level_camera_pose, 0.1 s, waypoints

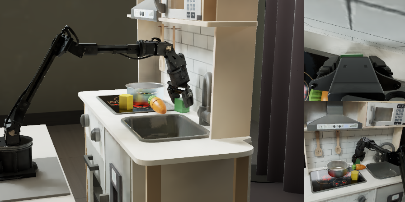R 85 272 1353, 28 94 17, 52 0 -85, 52. Camera 305, 0 20 98, 100 0 0
R521568588528594517552500415052

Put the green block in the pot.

R521569588527595517552500414009
